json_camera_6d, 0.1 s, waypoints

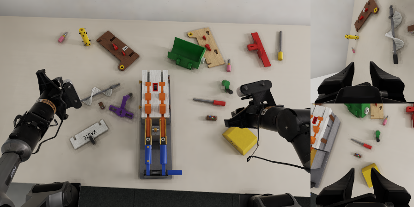R 249 29 701, -17 -4 99, 96 -22 15, 33. L -297 -57 760, -4 -52 85, 22 83 52, 33. Camera 840, -1 -38 -93
{"right": {"position": [0.249, 0.029, 0.701], "rotation": [-0.206, -0.976, -0.070, 0.964, -0.215, 0.155], "gripper": 0.033}, "left": {"position": [-0.297, -0.057, 0.760], "rotation": [0.975, -0.204, -0.086, 0.219, 0.826, 0.519], "gripper": 0.033}}

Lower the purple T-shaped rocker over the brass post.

{"right": {"position": [0.269, 0.010, 0.666], "rotation": [-0.277, -0.894, -0.353, 0.930, -0.342, 0.135], "gripper": 0.034}, "left": {"position": [-0.244, -0.029, 0.788], "rotation": [0.974, 0.141, -0.175, -0.050, 0.894, 0.445], "gripper": 0.033}}
